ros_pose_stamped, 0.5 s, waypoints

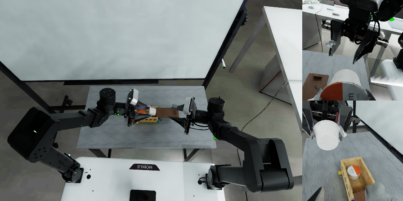R 260 -116 137, 23 95 -21, 97 -23 3, 42. L 250 -8 156, 2 -99 -15, -97 -6 23, 43. Camera -86 -24 817, 51 1 -86, 4 -100 1
right_pose: {position: {x: 0.2599, y: -0.1163, z: 0.1368}, orientation: {x: -0.604, y: -0.488, z: -0.501, w: 0.382}}
right_gripper: {position: 0.0417}
left_pose: {position: {x: 0.2505, y: -0.0077, z: 0.1556}, orientation: {x: 0.600, y: -0.463, z: 0.411, w: 0.506}}
left_gripper: {position: 0.0427}

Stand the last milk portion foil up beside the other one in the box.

right_pose: {position: {x: 0.2850, y: -0.1450, z: 0.0978}, orientation: {x: -0.652, y: -0.548, z: -0.422, w: 0.309}}
right_gripper: {position: 0.0229}
left_pose: {position: {x: 0.2665, y: -0.0084, z: 0.1264}, orientation: {x: 0.765, y: -0.371, z: 0.291, w: 0.438}}
left_gripper: {position: 0.0385}
